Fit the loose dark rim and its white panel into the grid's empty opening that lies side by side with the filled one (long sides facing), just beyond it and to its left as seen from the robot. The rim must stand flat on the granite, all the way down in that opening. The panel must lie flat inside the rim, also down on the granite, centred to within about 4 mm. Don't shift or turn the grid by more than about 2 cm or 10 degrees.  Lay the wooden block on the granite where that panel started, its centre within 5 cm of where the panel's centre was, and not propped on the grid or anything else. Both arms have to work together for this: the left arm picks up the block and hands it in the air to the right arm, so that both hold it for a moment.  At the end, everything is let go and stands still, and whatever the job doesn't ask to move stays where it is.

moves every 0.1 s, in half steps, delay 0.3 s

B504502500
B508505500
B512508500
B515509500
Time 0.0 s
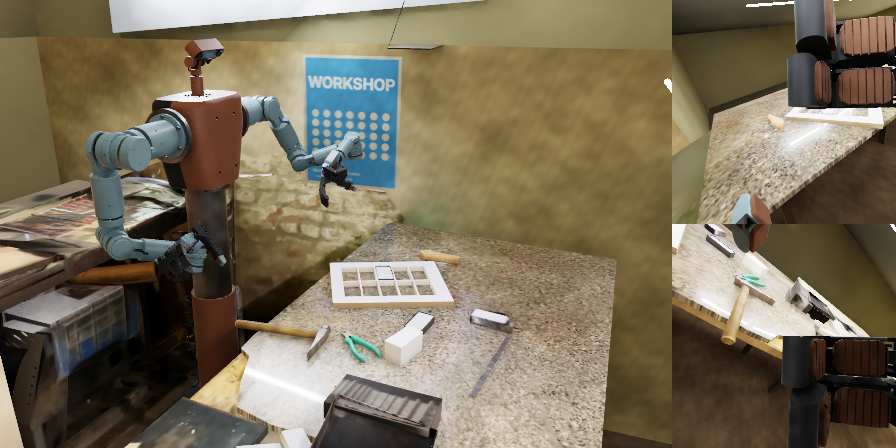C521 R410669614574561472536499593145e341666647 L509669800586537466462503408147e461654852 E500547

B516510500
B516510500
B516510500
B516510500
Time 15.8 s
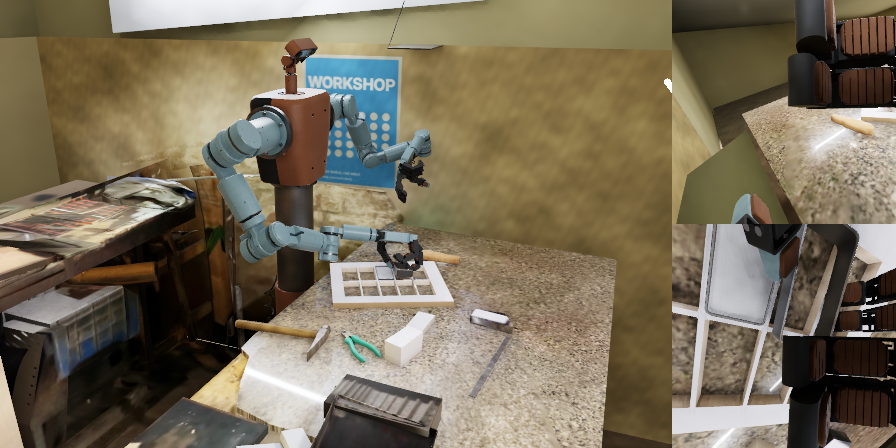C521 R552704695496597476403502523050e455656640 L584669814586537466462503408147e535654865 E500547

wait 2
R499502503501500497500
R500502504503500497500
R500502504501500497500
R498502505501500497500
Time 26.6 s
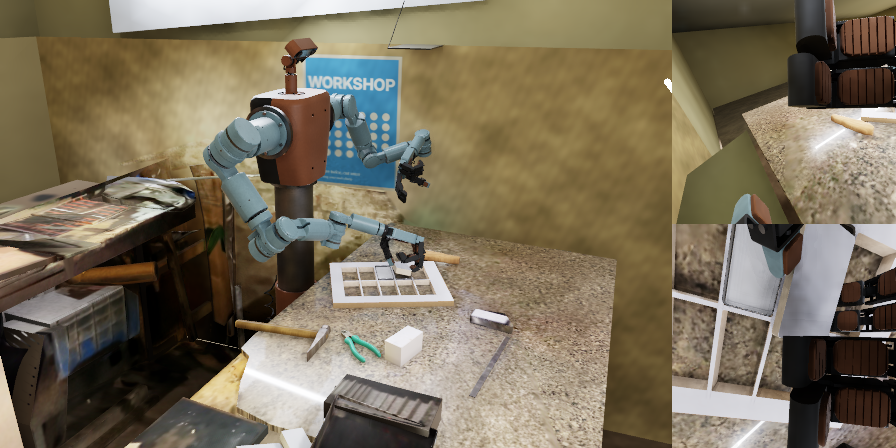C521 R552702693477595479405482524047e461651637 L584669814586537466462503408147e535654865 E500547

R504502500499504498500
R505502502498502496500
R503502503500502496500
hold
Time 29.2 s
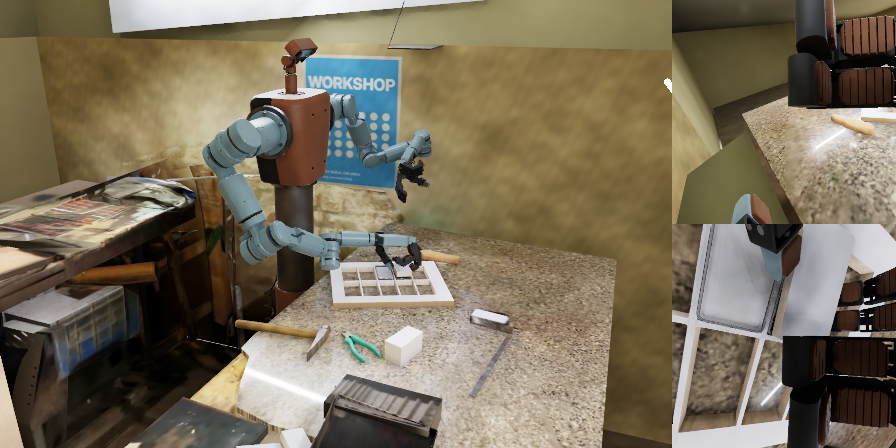C521 R552705696501599486402504519047e456654636 L584669814586537466462503408147e535654865 E500547

R501502497504500500500
R499502498509500501500
R499502498
R501502497506500500500
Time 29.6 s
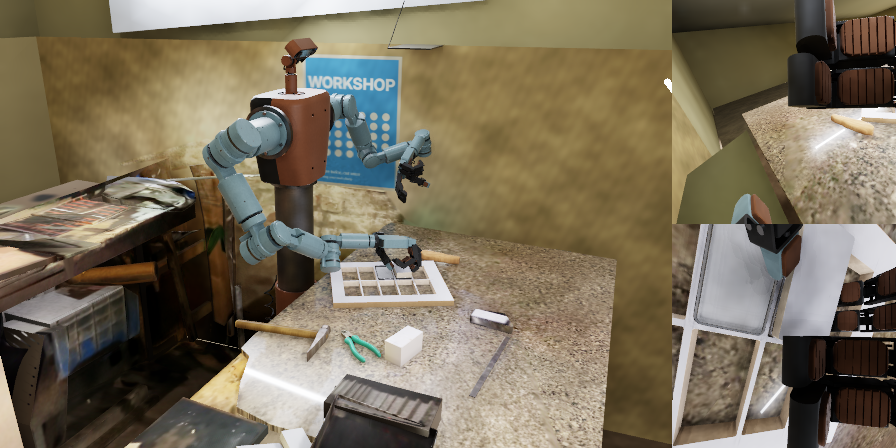C521 R552706697501600492402503519047e456654636 L584669814586537466462503408147e535654865 E500547

R501504497511500500500
R500504496
hold
hold
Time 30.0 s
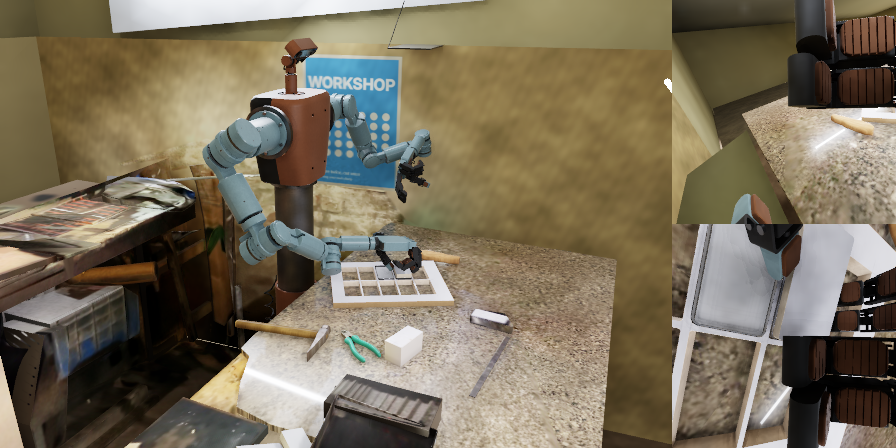C521 R552706697501600498402501520047e456653635 L584669814586537466462503408147e535654865 E500547

hold
hold
R500490500500500500526
R500482500500500500526
R501456502501500502511
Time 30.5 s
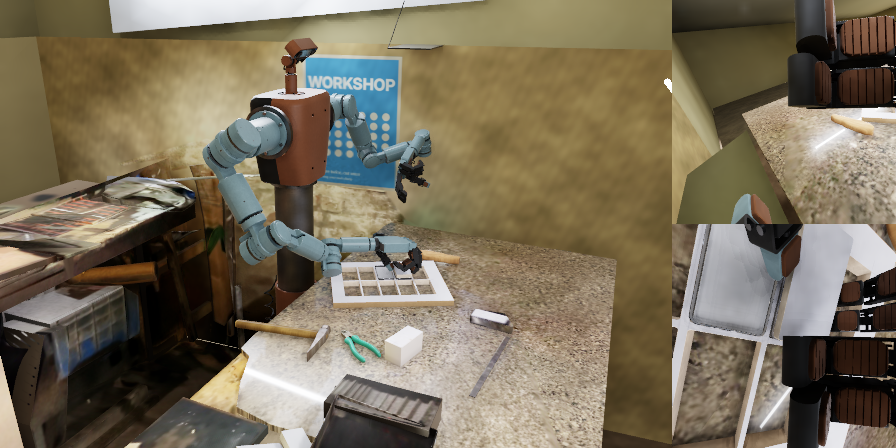C521 R552706696501600500402501519047e456653634 L584669814586537466462503408147e535654865 E500547

R501430502
R499422503
R499424503
R499458503
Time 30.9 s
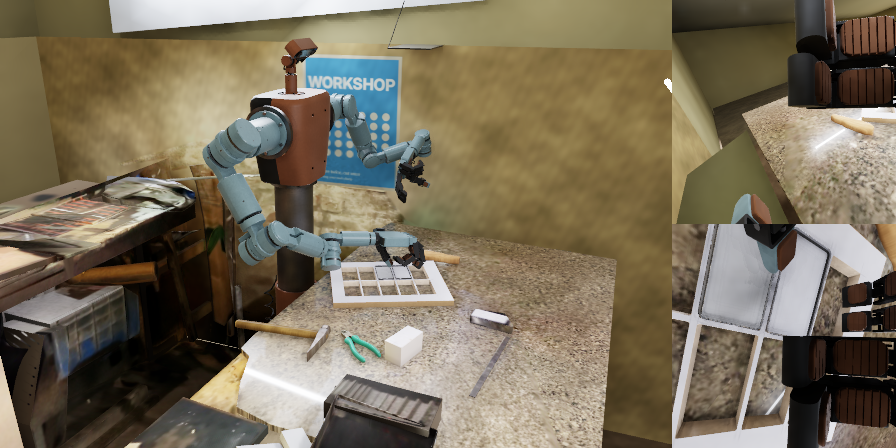C521 R552700696500600498402501519065e455653632 L584669814586537466462503408147e535654865 E500547

R501490502
hold
hold
hold
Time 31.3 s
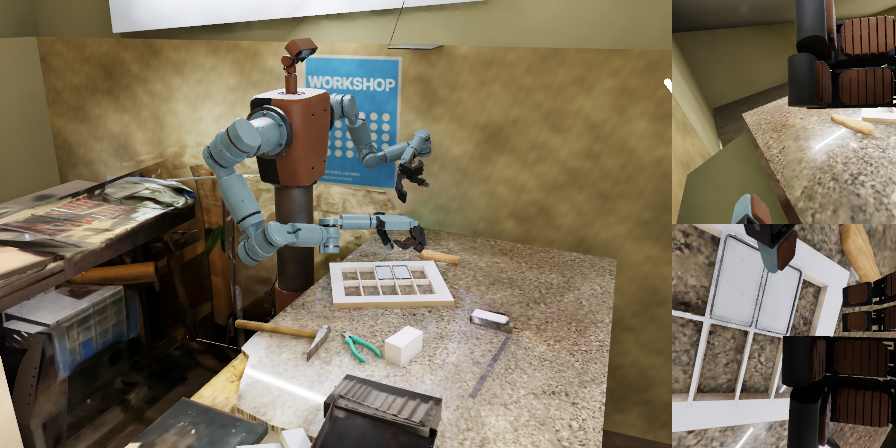C521 R552688696500600499402500519066e454652630 L584669814586537466462503408147e535654865 E500547

B502496500
B503491500
B505487500
B506483500
B506482500
B506482500
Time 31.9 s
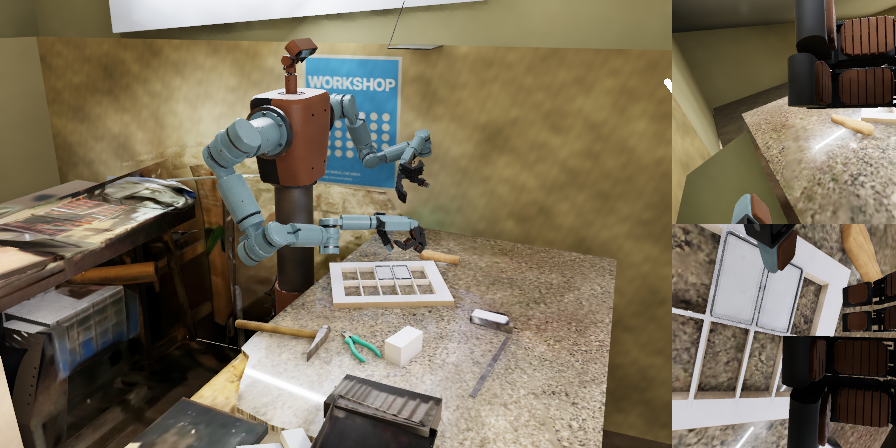C521 R552688695500600499402500520066e454652629 L584669813586537466462503408147e535654864 E500547

B506482500
B506482500
B506482500
B506482500
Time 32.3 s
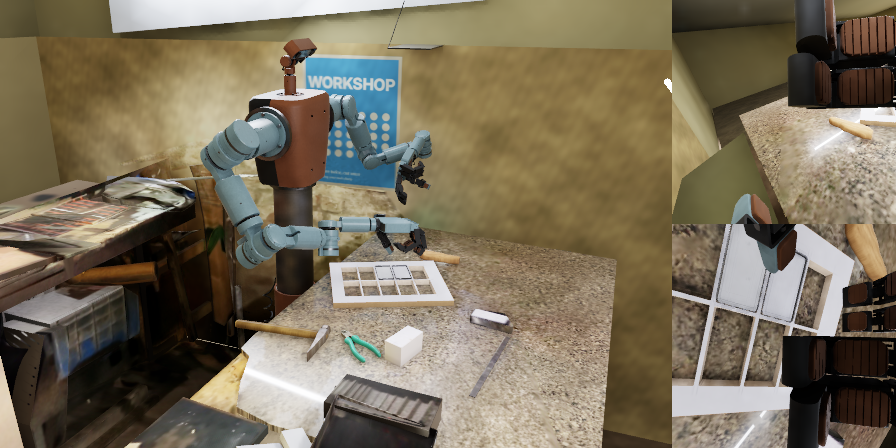C521 R552688690500600499402500520066e454652624 L583669808586537466462503408147e535654859 E500547

B506482500
B506482500
B505482500
B505482500
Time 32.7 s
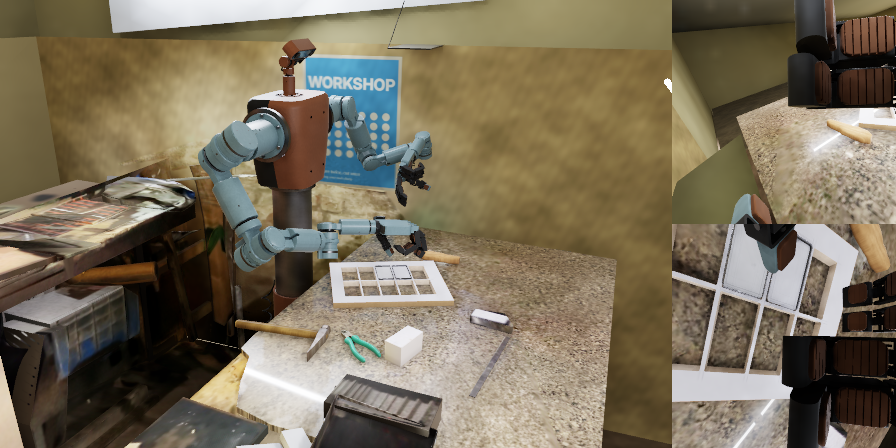C521 R551688685500600499402500520066e453652619 L583669803586537466462503408147e534654854 E500547

B505482500
B506482500
B506482500
B506482500
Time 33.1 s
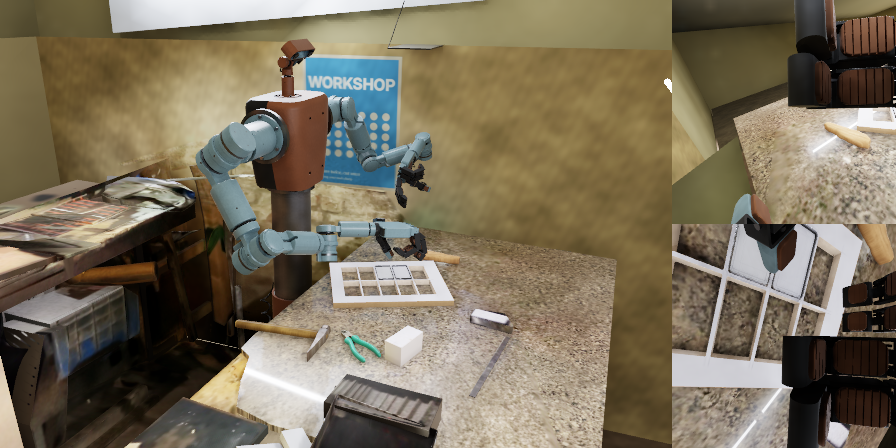C521 R551688680500600499402500520066e453652614 L582669798586537466462503408147e534654849 E500547

B506483500
B506483500
B506483500
B506482500
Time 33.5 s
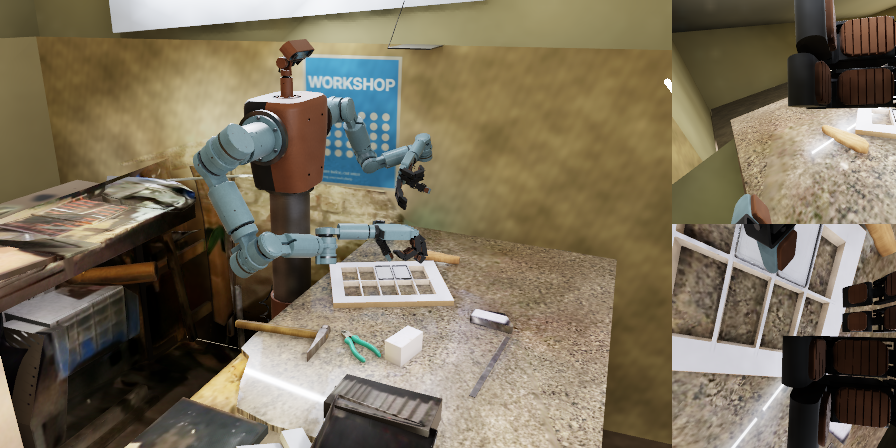C521 R550688675500600499402500520066e452652609 L582669793586537466462503408147e533654845 E500547

B506482500
B506482500
B506482500
B506482500
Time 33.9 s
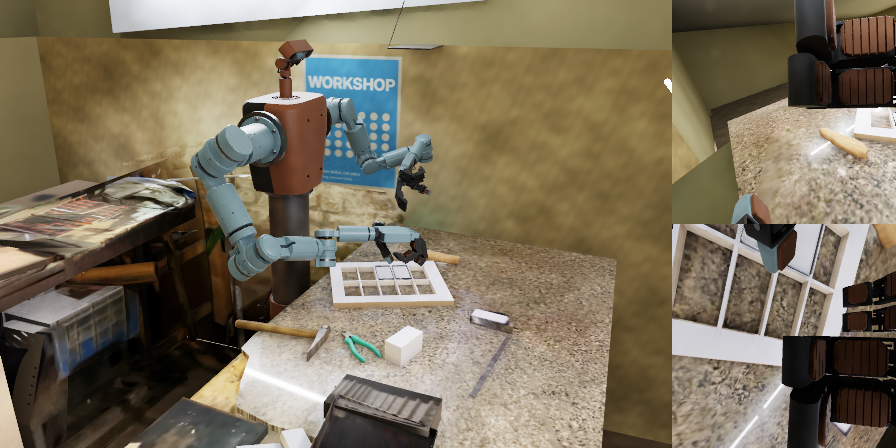C521 R550688670500600499402500520066e452652604 L581669788586537466462503408147e533654839 E500547

B506482500
B506482500
B506482500
B506482500
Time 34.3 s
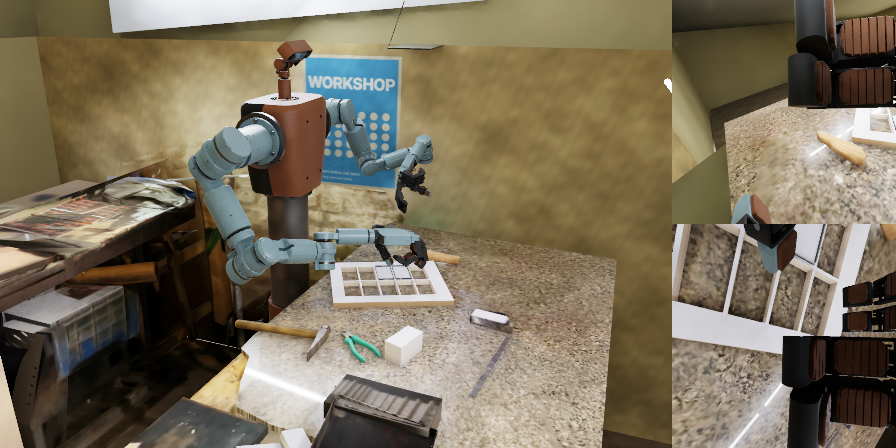C521 R549688665500600499402500520066e451652599 L581669783586537466462503408147e532654834 E500547

B506482500
B506482500
B505482500
B505482500
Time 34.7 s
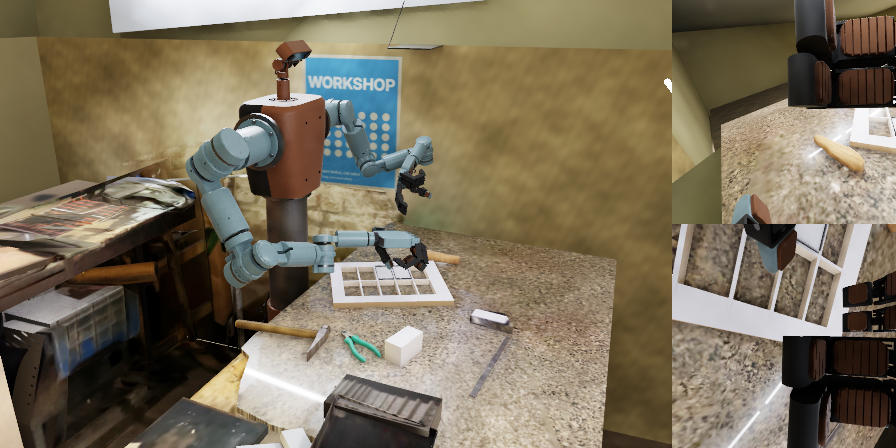C521 R549688660500600499402500520066e451652594 L580669778586537466462503408147e531654829 E500547

B505482500
B506482500
B506482500
B506482500
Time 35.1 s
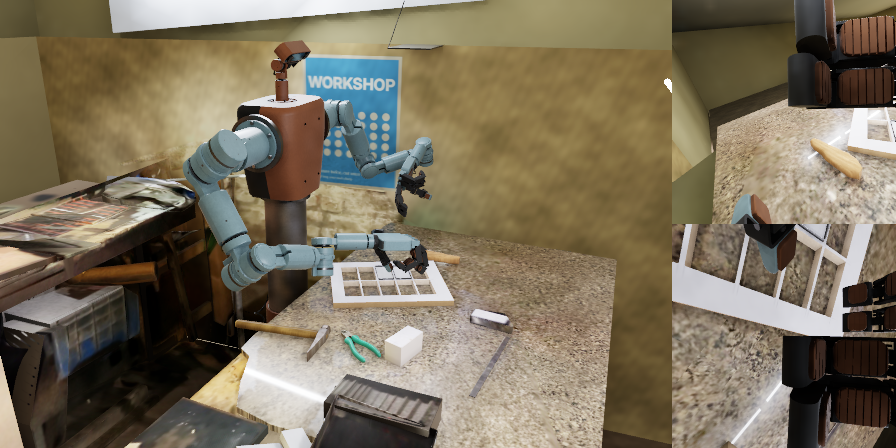C521 R548688655500600499402500520066e450652589 L580669773586537466462503408147e531654824 E500547

B506482500
B506482500
B506483500
B506483500
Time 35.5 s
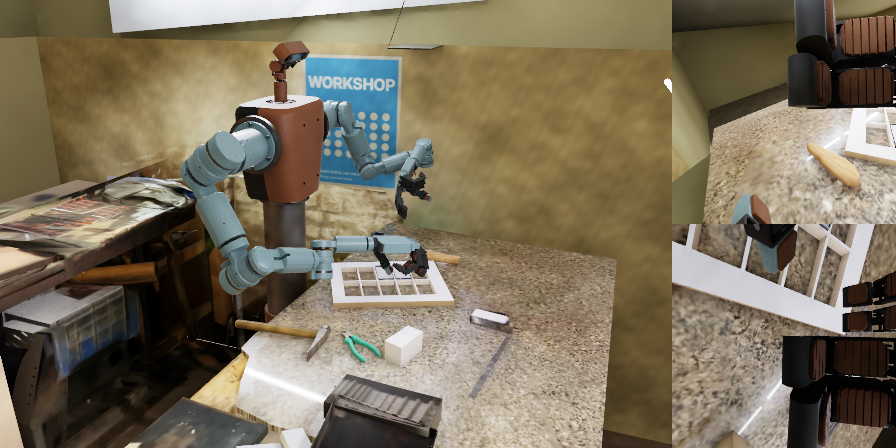C521 R548688650500600499402500520066e450652584 L579669768586537466462503408147e530654819 E500547

B504487500
B503492500
hold
hold
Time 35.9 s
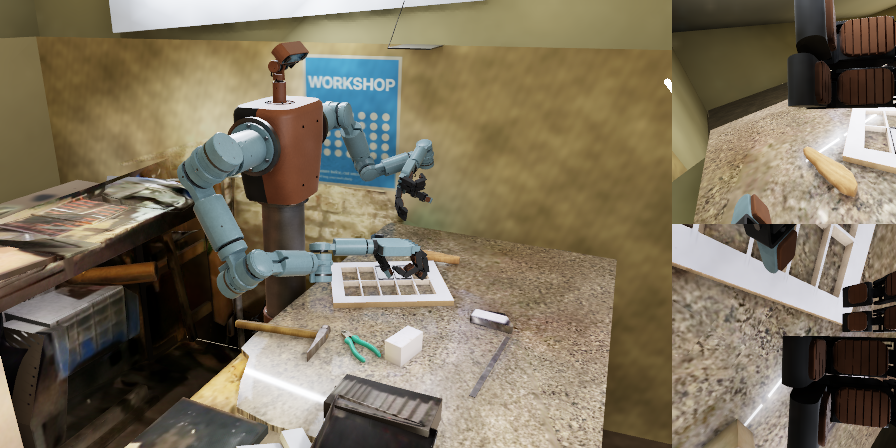C521 R547688645500600499402500520066e449652579 L579669763586537466462503408147e530654814 E500547

hold
hold
R513486499528510506500 L486502476525524492460
R526472496557522513500 L471504449549548482460
R530470490560524514500 L471500456546560475482
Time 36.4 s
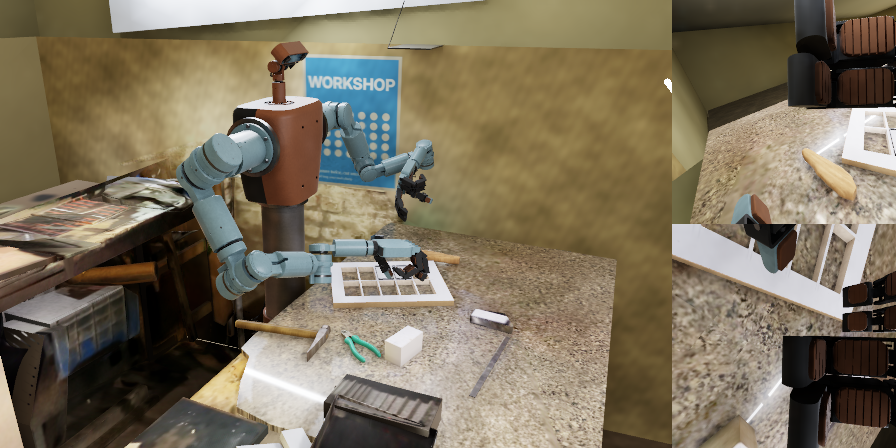C521 R547688644500600499402500520066e449652577 L578669761586537466462503408147e531653812 E500547

R529472492560522514500 L471502466539566473486e563434496
R531472492560522514500 L476508478535566475500e557432496
R531472492560522514500 L481512491533570476500
R529472492560522514500 L488512492529570477500
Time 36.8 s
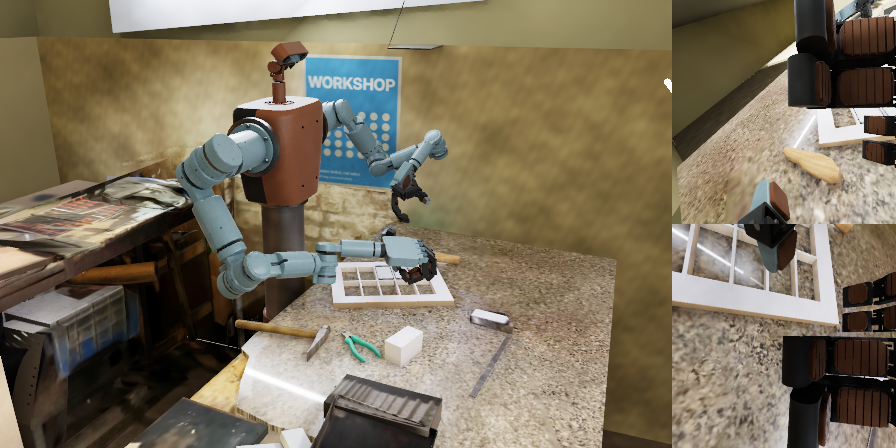C521 R552683642495594533406484530066e448653578 L573670754578539450438532428095e539647809 E500547

R530472494560522514500 L494512492527570476500
R530472494560522514500 L500512496531568476500
R530472494560522514500 L503510497533566476500
R529472497563522515500 L505506496533568476500
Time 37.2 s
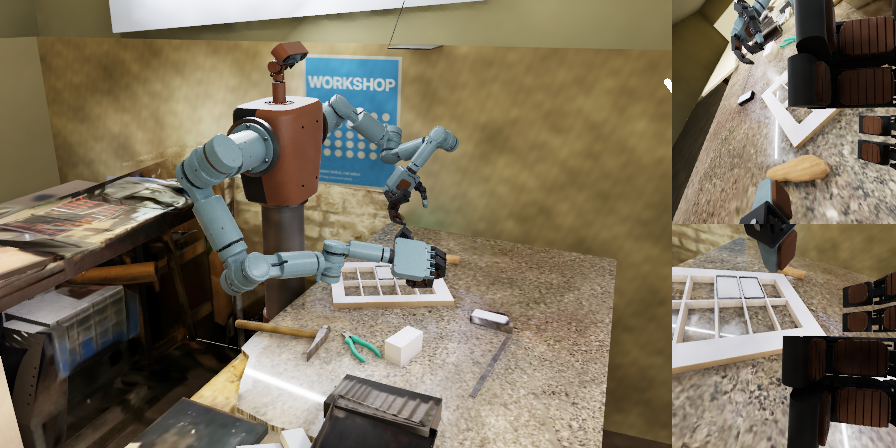C521 R559677639495567574415459532066e447655581 L569673750550542424421558479089e550635805 E500547

R529470497563522515500 L506506498533568476500
R530470494562522514500 L507508495532568474500
R531472496562522514500 L507510495535568475500
R517484499532510509500 L513516490533568476500
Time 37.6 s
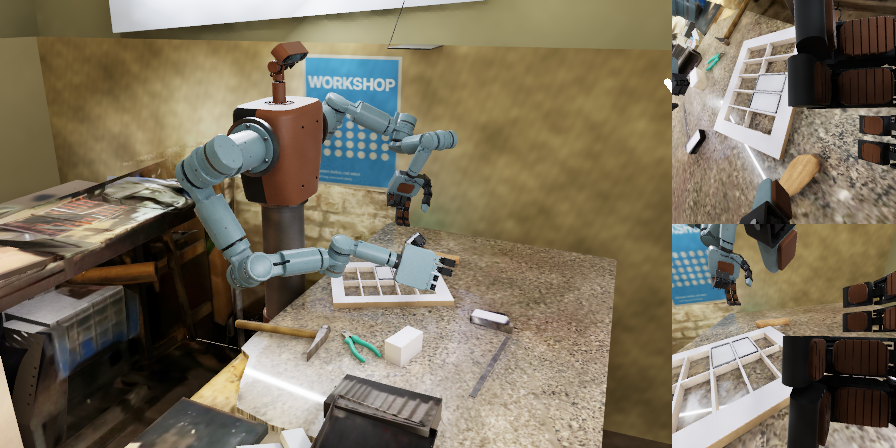C521 R566670638507518598427434517066e448657589 L568677749511558420441569542089e558622793 E500547

R502496504 L518522486531570476500
R499498498 L523528482535568475500
L528534478537566474500
L526538470538562471500
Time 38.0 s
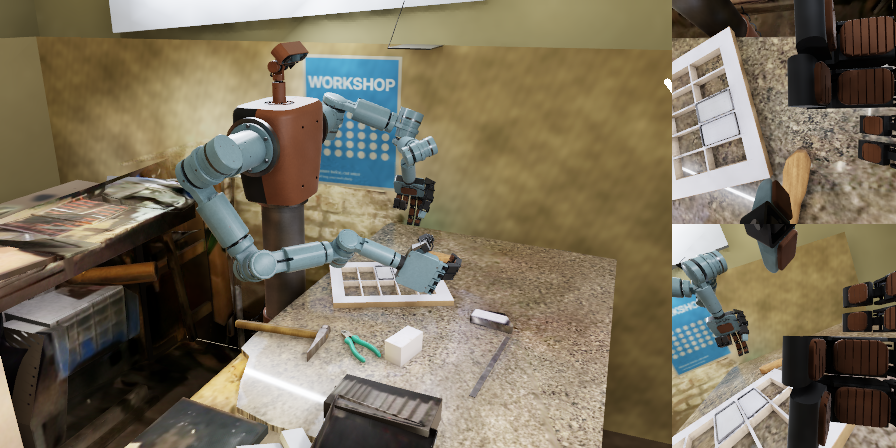C521 R571666638518486597434425501066e450658595 L570680748485578440487559580089e560616781 E500547

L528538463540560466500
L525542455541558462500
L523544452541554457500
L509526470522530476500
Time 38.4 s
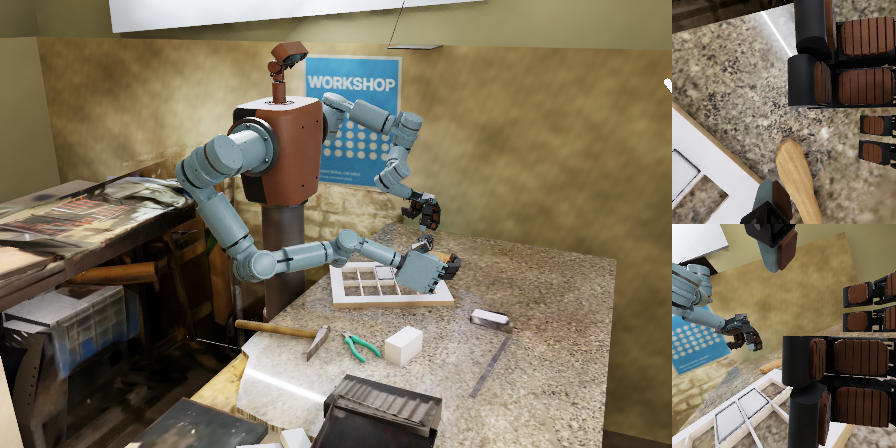C521 R570666638518485597434425501066e450658594 L576686744481593470534535587089e557617768 E500547

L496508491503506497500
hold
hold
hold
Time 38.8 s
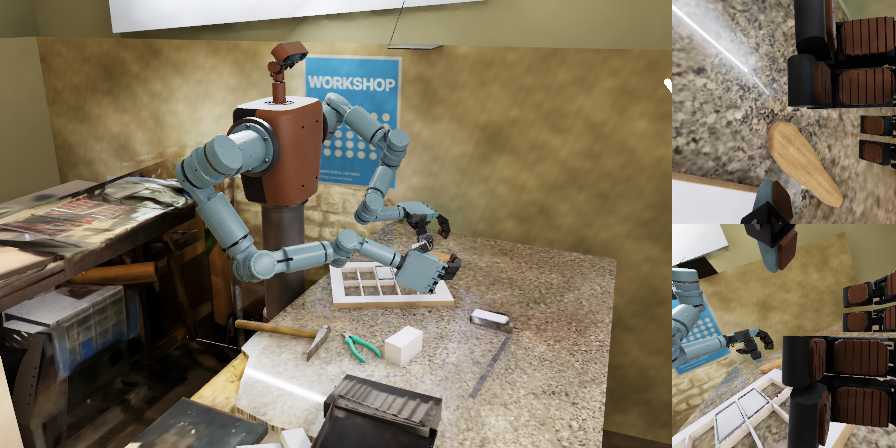C521 R570666638518485597434425501066e450658594 L580695735499600500568501573090e547627753 E500547

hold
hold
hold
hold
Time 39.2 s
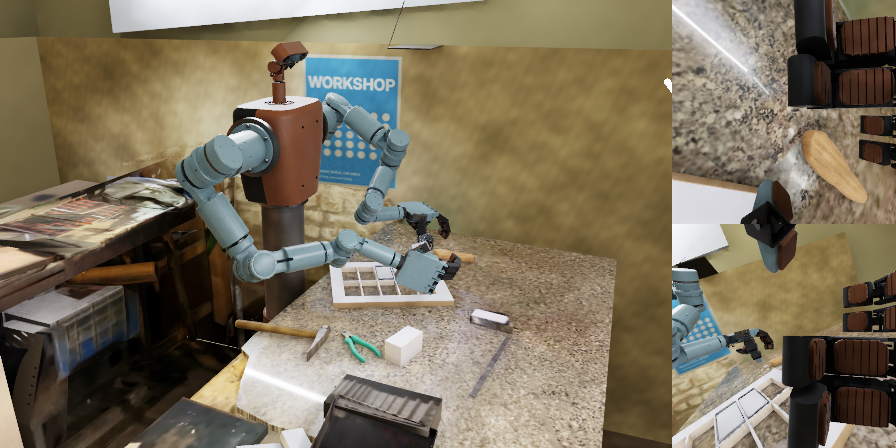C521 R570666638518485597434425501066e450658594 L580695735499600500568501573090e547627753 E500547

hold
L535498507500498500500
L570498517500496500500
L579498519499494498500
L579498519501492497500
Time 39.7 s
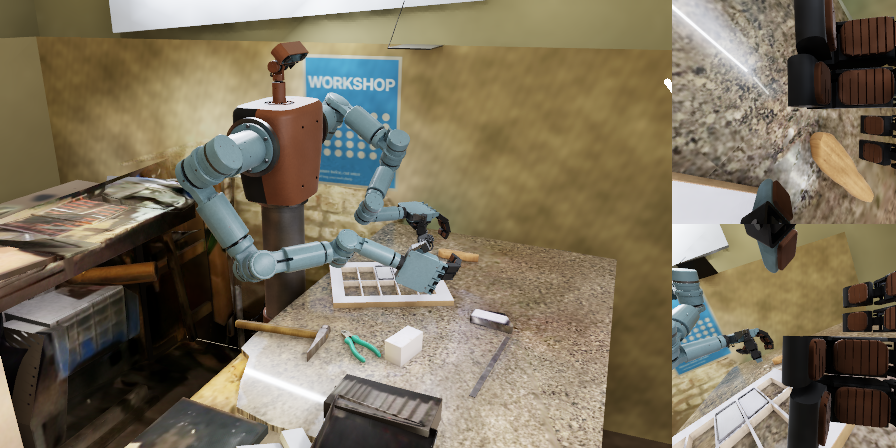C521 R570666638518485597434425501066e450658594 L580695735499600500568501573090e547627753 E500547

L544498512
L508498503
hold
hold
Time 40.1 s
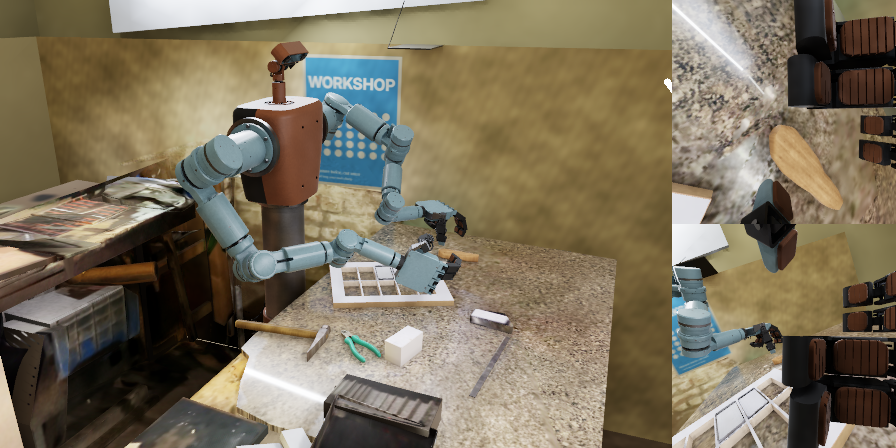C521 R570666638518485597434425501066e450658594 L598695739500600500564499577090e550624757 E500547

hold
L497530497498502501500
L493560494
L493550499
L496534502
L498528501
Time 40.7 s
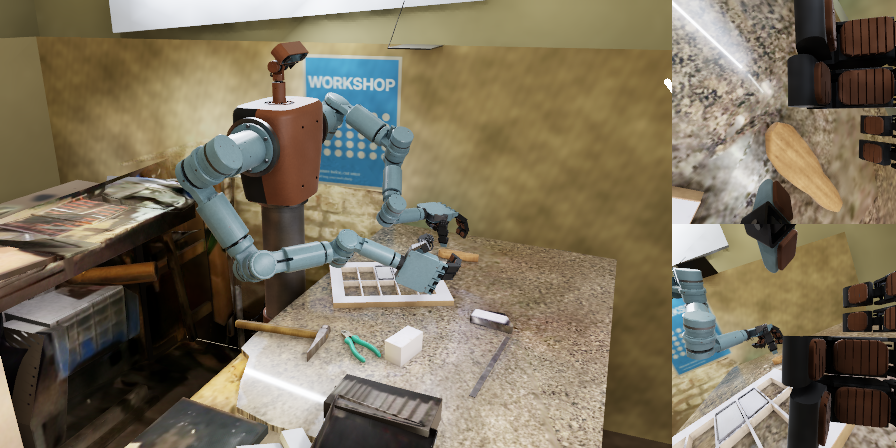C521 R570666638518485597434425501066e450658594 L598699739501600500564500576090e549626757 E500547

L498526501
L500522500
L498518501
L498508501
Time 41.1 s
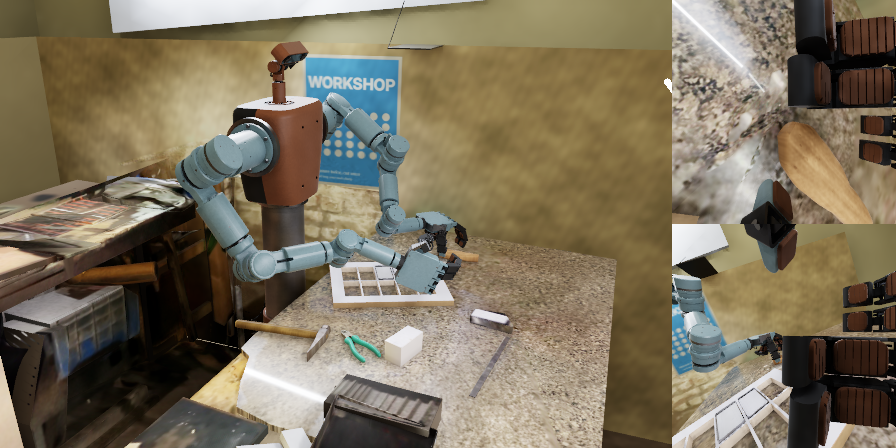C521 R570666638518485597434425501066e450658594 L598706739501600500565500576090e545632755 E500547

hold
hold
hold
L500500500501502502460
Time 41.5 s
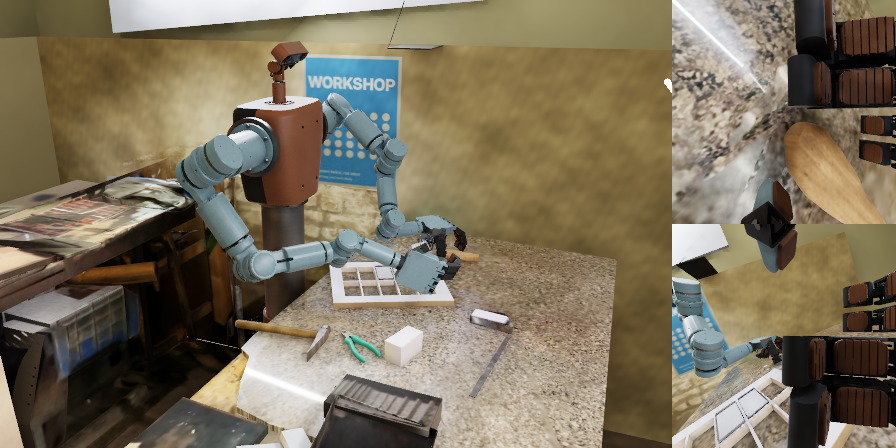C521 R570666638518485597434425501066e450658594 L598709739501600500565500576090e542634754 E500547

L500500500501502502460
L499500498500500500476
L500500500500500500477
L500500500500500500488
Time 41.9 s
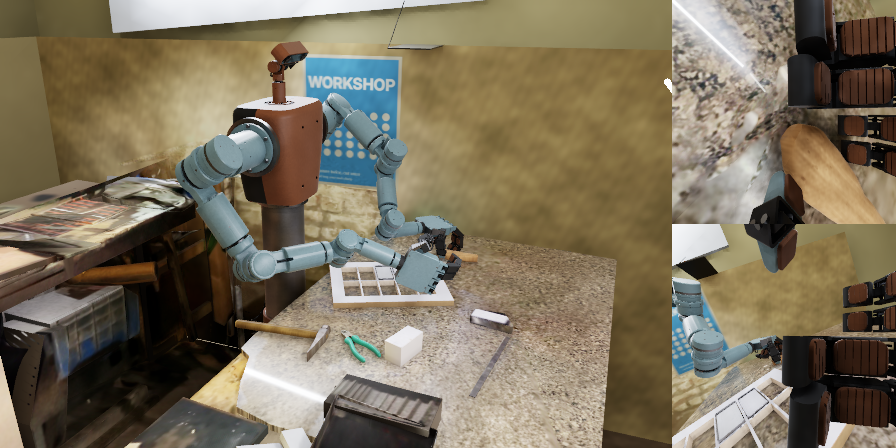C521 R570666638518485597434425501066e450658594 L597710739500600500565500576053e542634754 E500547

L500500500500500500488
L500500500500500500488
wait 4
L499464498
L498426496498500501490
L487426462476506499490
L469438430457512496490
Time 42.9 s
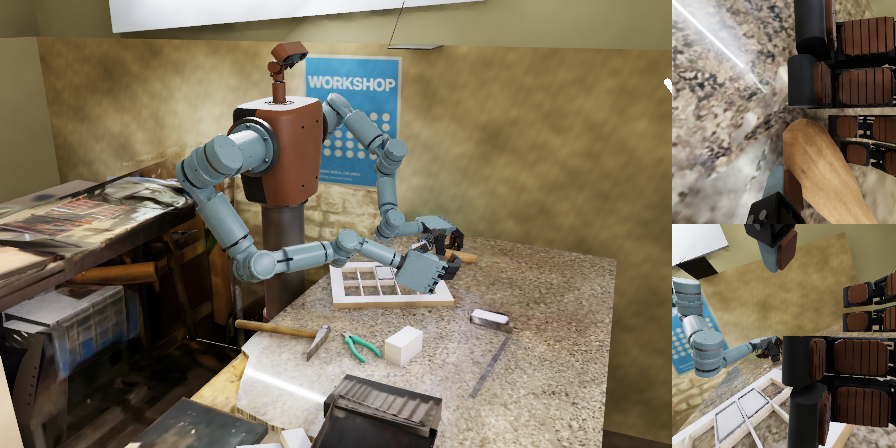C521 R570666638518485597434425501066e450658594 L597710739500600500565500576047e542634754 E500547

L456452414449514497490
L450464404443516498490
L447466403443518498490
L447468403441516498490e492524512
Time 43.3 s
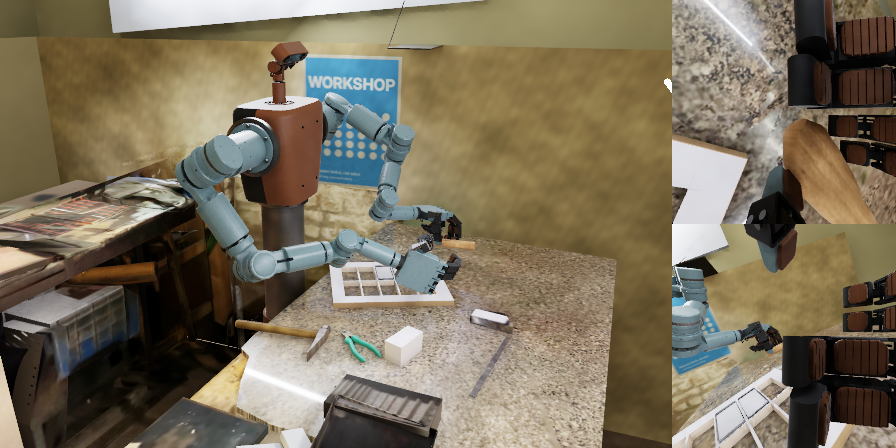C521 R570666638518485597434425501066e450658594 L592694728500597476570517570046e551624758 E500547

L447470403442516500490e487534510
L446472405444516499490
L446470405443516498490
L445470404443516498490
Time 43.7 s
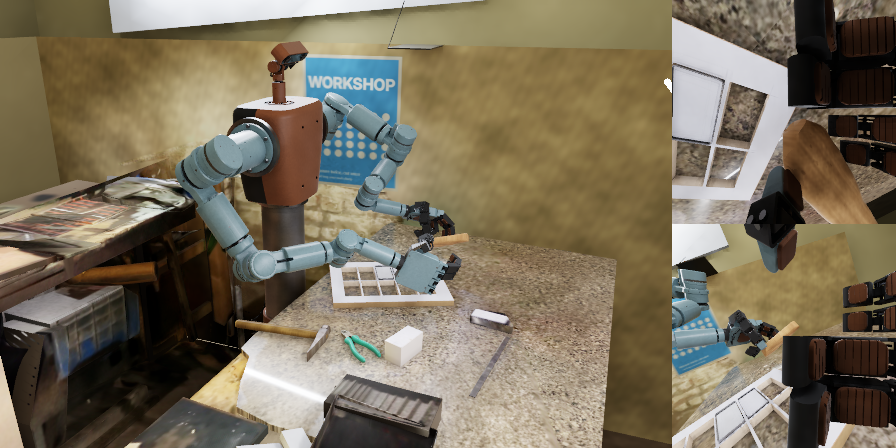C521 R570666638518485597434425501066e450658594 L582686708499580440577539550046e551625760 E500547

L447470403443516498490
L444472402443516498490
L454490398463510500490
L464506392483506501490
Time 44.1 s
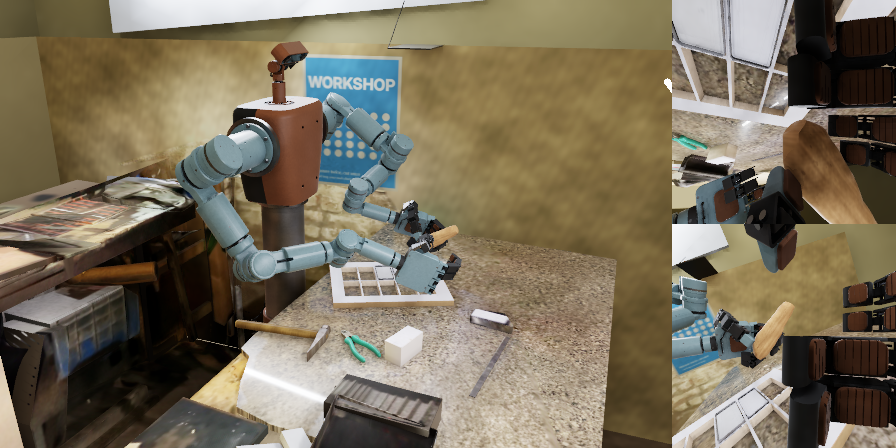C521 R570666638518485597434425501066e450658594 L570678684489538408583554513046e545632757 E500547

L481502437491502499490
L493502488
hold
hold
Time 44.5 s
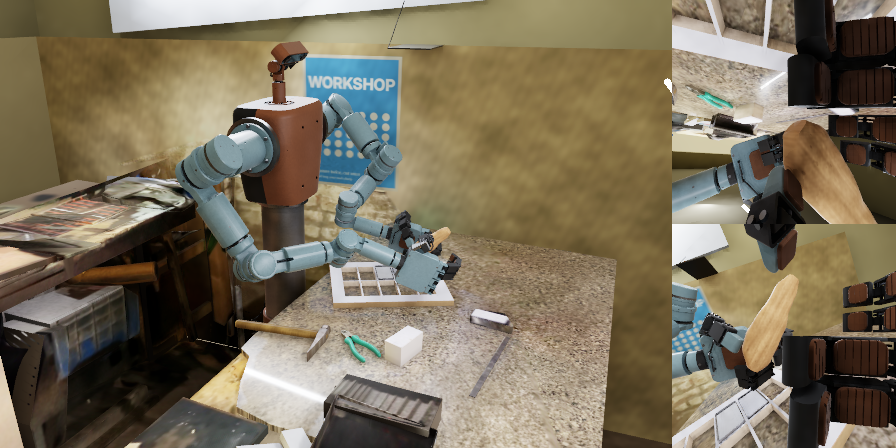C521 R570666638518485597434425501066e450658594 L561676662482515403584554493046e533638748 E500547

hold
R504498535500500500506
R506496571500500500506
R506494582
R505494576
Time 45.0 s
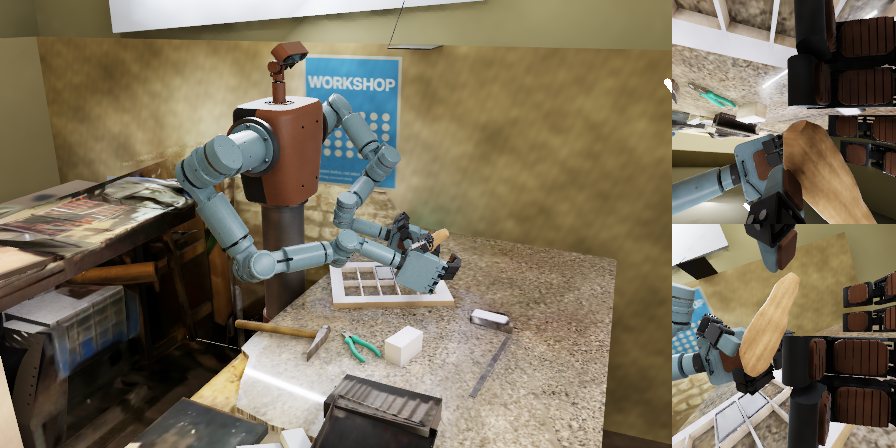C521 R571666638519486597434425502068e450658596 L560676661482514403583555492046e532638747 E500547

R502496553
R502496532
R503498514
R502500504
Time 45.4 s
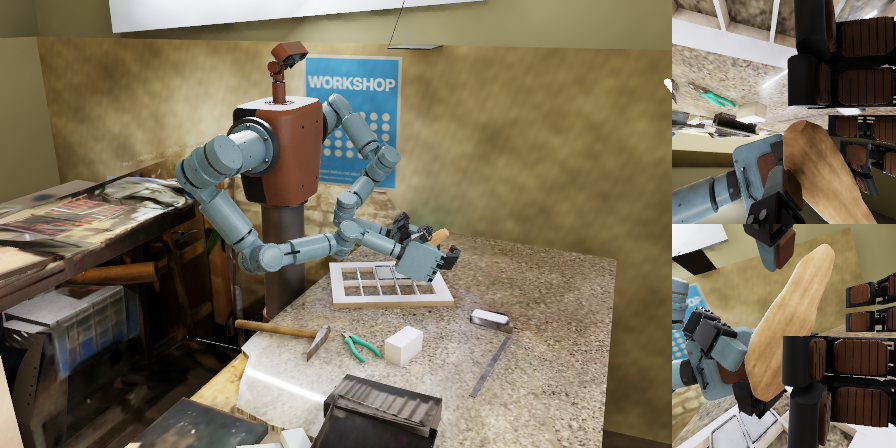C521 R572664652518486597433426502071e454657604 L560676661482514403583555492046e532638747 E500547

hold
hold
R500498500501500502460
R500498500501500502460
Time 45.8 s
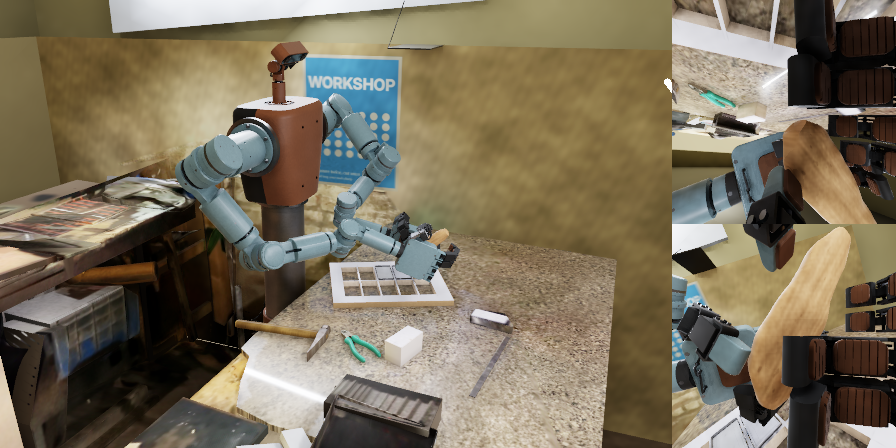C521 R572665656518486597434425502071e454656607 L560676661482514403583555492046e532638747 E500547

R500498500500502500486
R500500500500500500486
R500500500500500500490
R500500500500502500490
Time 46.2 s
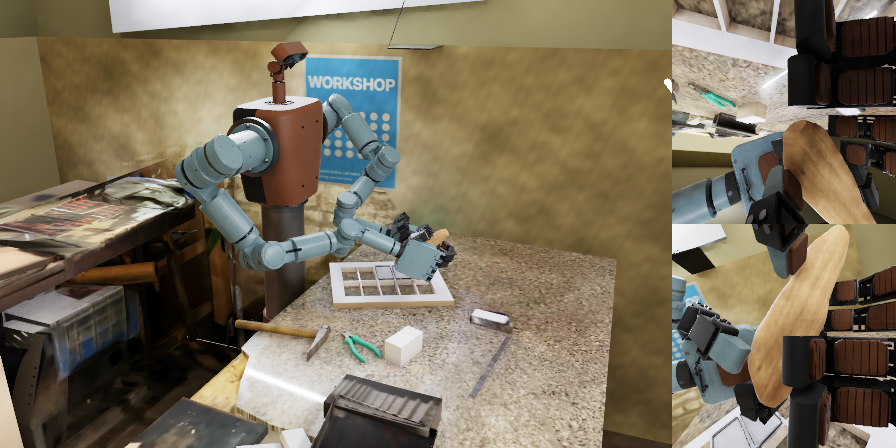C521 R572665656519487597434425502036e454656607 L560676661482514403583555492046e532638747 E500547

R500500500500500500490
hold
hold
hold
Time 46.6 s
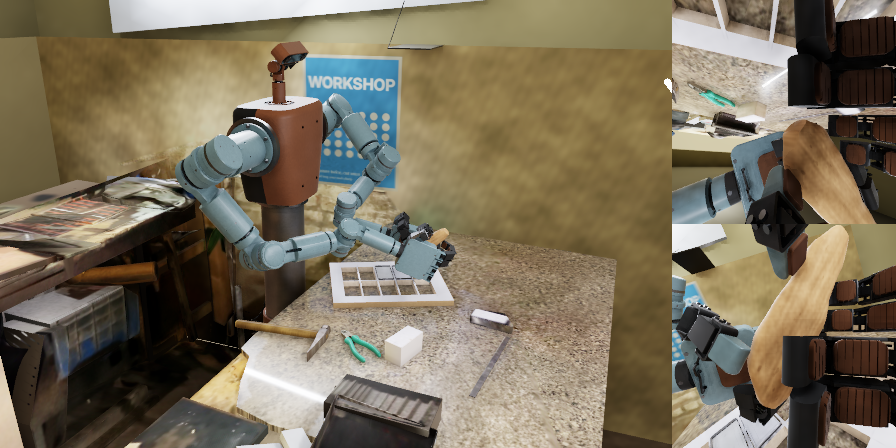C521 R572665656519487597434425502036e454656607 L560676661482514403584554492046e532638747 E500547

hold
L500498500500500500537
L500498500500500500537
L500500500500500500517
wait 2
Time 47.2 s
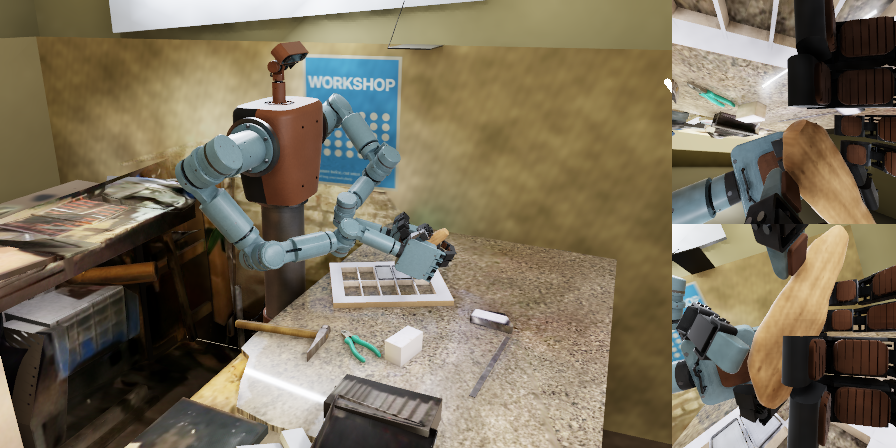C521 R572665656519486597434425502036e454656607 L560676661482514403584554492053e532638747 E500547

hold
R492506464 L507494532
R485510426497498499490 L512490562
R486508434466492497490 L517484577
R487500462437486493490 L518478586
R489492479432482491490 L521474593
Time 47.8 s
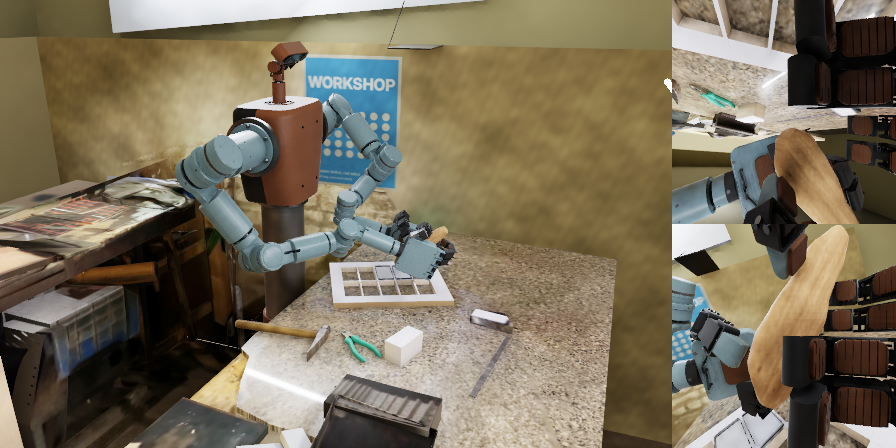C521 R571664652517486598433426501036e454657604 L561676666482514403583555493070e535638750 E500547

R489492485432482491490 L521470597
R490498480433482489490 L520468596
R490506480433482489490 L520468596
R486536467432482491490 L512484556
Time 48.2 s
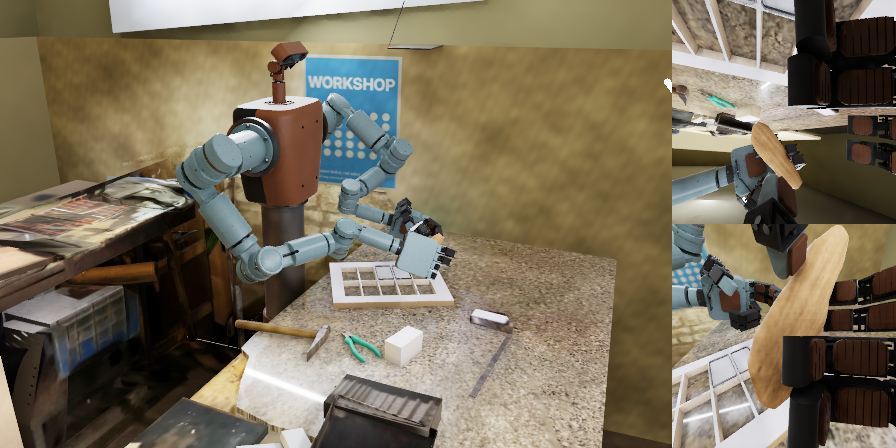C521 R568666644506532595429435526035e454655593 L565670686482514403583555492071e546635763 E500547

R484560457432482491490 L503498512
R484570450432484491490
R482572451432482491490 Le497508510
R482576451432482493490 Le496508512
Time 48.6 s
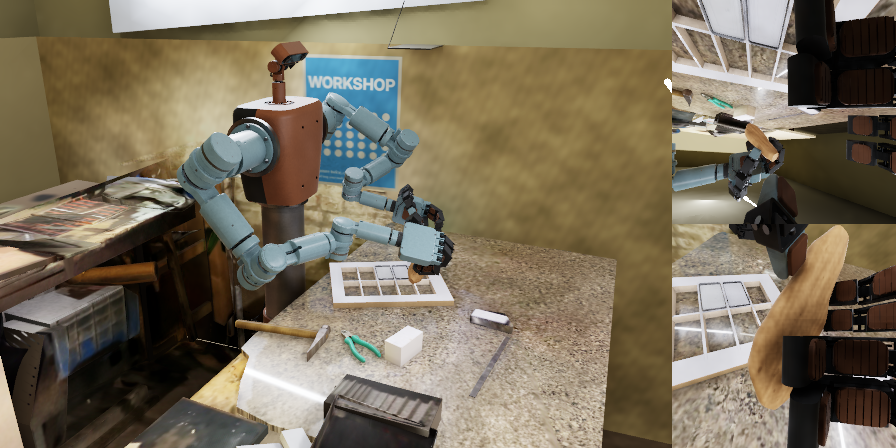C521 R565671639498576565419461544036e457651585 L568665701483514402584554493071e553629775 E500547

R482582451432484493490
R489586468455488495490
R493592483478494498490
R496580491488498498490
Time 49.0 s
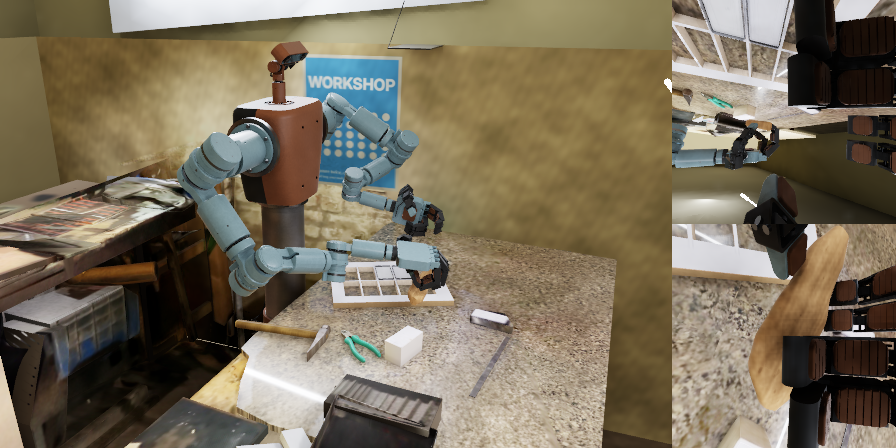C521 R562685630498597523412487545036e455650580 L568665701483514402584554493071e553630776 E500547

R499564498
R500542500
R500524500
R500510500
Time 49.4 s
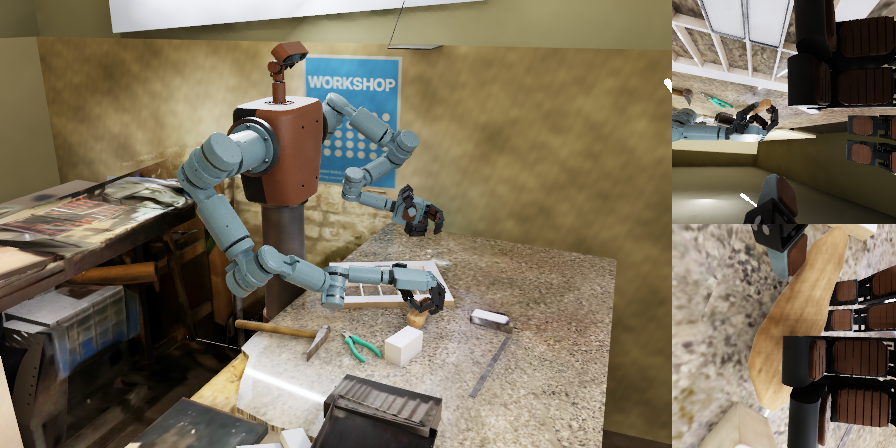C521 R560705624501600500409501542036e455651582 L568665701483514402584554493071e553630776 E500547

hold
hold
hold
R500500500500500500538
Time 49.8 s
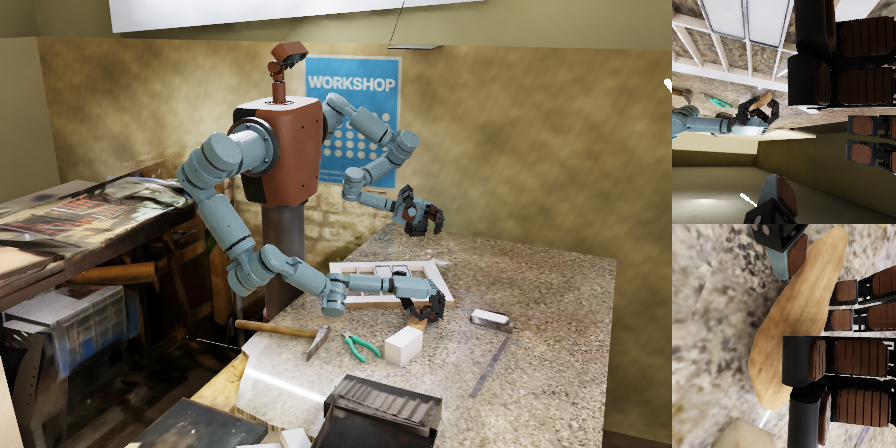C521 R560710623501600500409501542035e456651585 L568665701483514402584554493071e553631776 E500547

R500500500500500500538
R500500500500500500518
hold
hold
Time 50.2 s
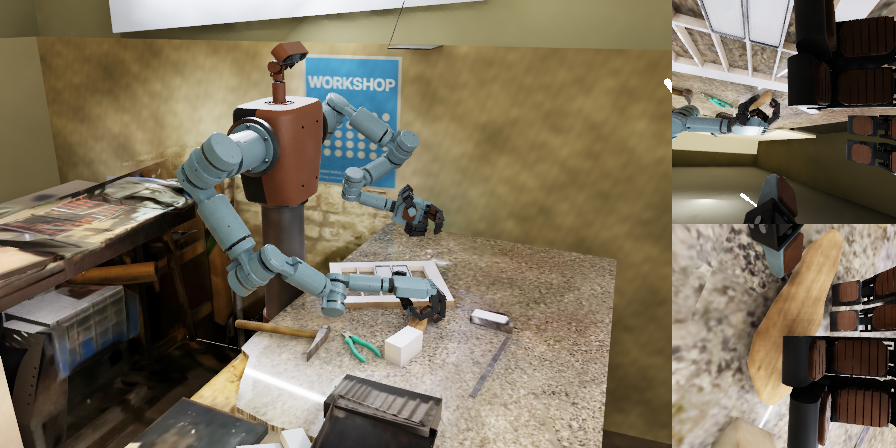C521 R560710623501600500409501542054e456651585 L568665701483514402584554493071e553631776 E500547

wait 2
R500454500
R500410500
R501396502
R501398502
R501442502
